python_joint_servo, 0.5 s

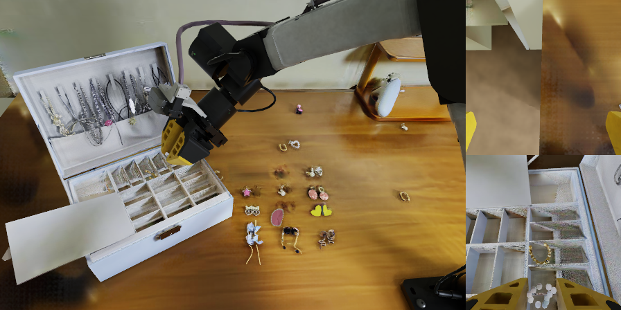R joints 46 126 93 -32 -50 -56, 249 42 83, -36 73 -58, 91 42 -4, 19. L joints 13 77 98 -84 7 12, 270 445 304, 46 -1 -89, 0 -100 1, 94. Camera -119 -15 453, 69 -10 -71, -9 -99 4
right.servo_j([0.797, 2.201, 1.622, -0.558, -0.873, -0.979])
right.gripper.move(0.019)
left.servo_j([0.234, 1.337, 1.702, -1.474, 0.121, 0.205])
left.gripper.move(0.094)

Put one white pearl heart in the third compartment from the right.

right.servo_j([0.808, 2.212, 1.642, -0.542, -0.898, -0.990])
right.gripper.move(0.000)
